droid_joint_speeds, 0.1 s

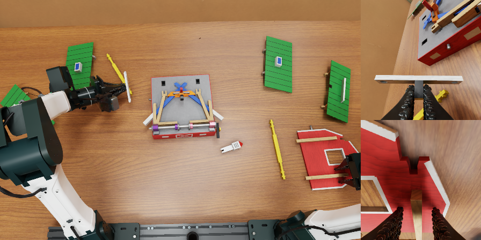R joints -58 110 61 -55 -8 27, 155 -462 23, -1 26 -97, -100 -6 0, 32. L joints 16 126 70 -8 69 115, 449 219 79, 42 -85 -31, -64 -3 -77, 9. Camera 67 33 789, 35 0 -94, -2 -100 0

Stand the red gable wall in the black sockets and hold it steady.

[-0.01, 0.00, 0.01, -0.01, -0.06, 0.03, 1.00, 0.00, 0.00, 0.00, 0.00, 0.00, 0.00, 1.00]
